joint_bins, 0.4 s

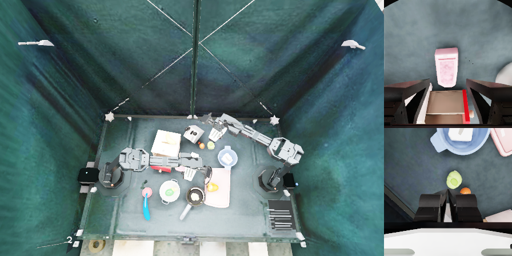R joints -36 7 1 0 83 1, 217 -144 151, 0 -1 -100, -82 57 0, 0. L joints 3 32 -17 7 95 17, 50 37 63, 11 32 -94, -97 26 -2, 51. Camera -239 21 1207, 43 -1 -90, 3 -100 3

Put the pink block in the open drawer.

128 128 128 128 128 128 0 128 128 128 128 128 128 240
